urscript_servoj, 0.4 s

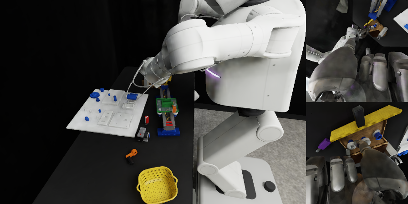R joints 113 -25 -84 95 3 -57 -32, 398 -365 38, 10 0 -99, -22 97 -2, 26, tips -46 -78 197, -44 -113 198, -24 -78 97, -5 -82 91, 16 -87 80. L joints 103 -36 -33 100 -55 -20 9, 400 -44 263, -24 -67 -70, 94 -35 1, 41, tips -48 70 198, -47 119 198, -25 77 99, -5 79 94, 14 83 85. Camera 247 833 733, 15 -78 -61, -98 -19 0
servoj([1.9669, -0.4401, -1.4739, 1.6546, 0.0576, -0.9931, -0.5571]) # right
rq_move(182) # right
set_thumb([-0.046, -0.078, 0.197]) # right
set_index([-0.044, -0.113, 0.198]) # right
set_middle([-0.024, -0.078, 0.097]) # right
set_ring([-0.005, -0.082, 0.091]) # right
set_little([0.016, -0.087, 0.080]) # right
servoj([1.7962, -0.6238, -0.5812, 1.7412, -0.9524, -0.3489, 0.1484]) # left
rq_move(144) # left
set_thumb([-0.048, 0.070, 0.198]) # left
set_index([-0.047, 0.119, 0.198]) # left
set_middle([-0.025, 0.077, 0.099]) # left
set_ring([-0.005, 0.079, 0.094]) # left
set_little([0.014, 0.083, 0.085]) # left

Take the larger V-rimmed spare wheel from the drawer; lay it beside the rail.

servoj([1.9685, -0.4227, -1.4898, 1.6546, 0.1003, -0.9921, -0.5281]) # right
rq_move(149) # right
set_thumb([-0.049, -0.072, 0.199]) # right
set_index([-0.045, -0.117, 0.199]) # right
rq_move(137) # left
set_thumb([-0.048, 0.071, 0.198]) # left
set_index([-0.046, 0.119, 0.198]) # left
